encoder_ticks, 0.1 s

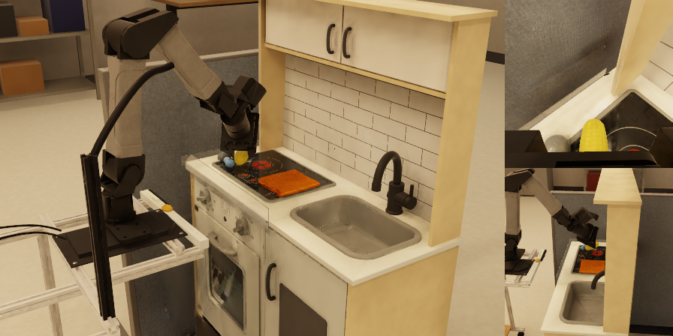R joints 7 97 46 6 -34 -29, 371 123 21, 51 63 -59, 77 -63 -1, 39. Camera -341 -1091 560, 48 79 -38, 85 -53 -1
2125,3156,2567,2117,1658,1715,39

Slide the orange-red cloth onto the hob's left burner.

2119,3134,2576,2086,1658,1714,40
